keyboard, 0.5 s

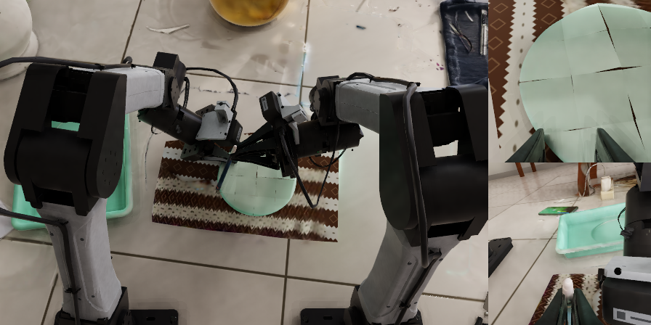R -1 587 267, -98 13 -17, -14 19 97, 7. L -13 699 322, 76 63 -16, -23 4 -97, 34. Camera 718, 1 92 39, 100 -1 0

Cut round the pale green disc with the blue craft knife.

R> x7
